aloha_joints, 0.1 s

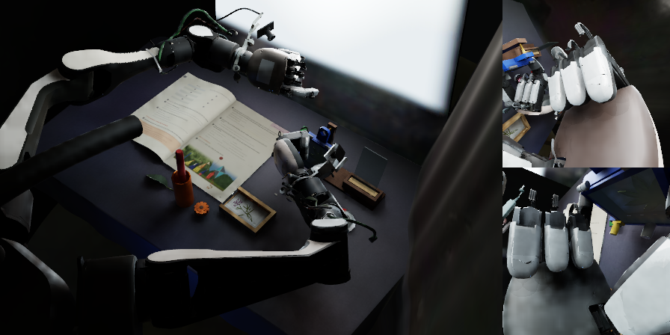R joints -44 -88 103 -32 53 -124, 592 -95 105, 84 -3 -54, -11 -99 -11, 77, tips 18 120 76, 20 18 85, 9 71 10, 26 66 -2, 39 65 -17. L joints 13 -90 120 81 -66 45, 622 -4 238, 31 -35 -88, -8 -94 34, 88, tips 33 -121 79, 29 -5 84, 25 -66 19, 40 -65 2, 52 -63 -12. Camera -208 -462 1119, 51 36 -79, 58 -82 0
[0.226, -1.577, 2.088, 1.413, -1.146, 0.792, 0.93, 0.033, -0.121, 0.079, 0.029, -0.005, 0.084, 0.025, -0.066, 0.019, 0.040, -0.065, 0.002, 0.052, -0.063, -0.012, -0.760, -1.544, 1.789, -0.559, 0.929, -2.164, 0.82, 0.018, 0.120, 0.076, 0.020, 0.018, 0.085, 0.009, 0.071, 0.010, 0.026, 0.066, -0.002, 0.039, 0.065, -0.017]

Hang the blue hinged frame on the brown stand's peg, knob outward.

[0.226, -1.577, 2.088, 1.413, -1.146, 0.792, 0.99, 0.033, -0.121, 0.079, 0.030, -0.006, 0.084, 0.025, -0.066, 0.019, 0.040, -0.065, 0.002, 0.052, -0.063, -0.012, -0.754, -1.564, 1.830, -0.571, 0.936, -2.141, 0.34, 0.018, 0.120, 0.076, 0.020, 0.018, 0.085, 0.009, 0.071, 0.010, 0.026, 0.066, -0.002, 0.039, 0.065, -0.017]
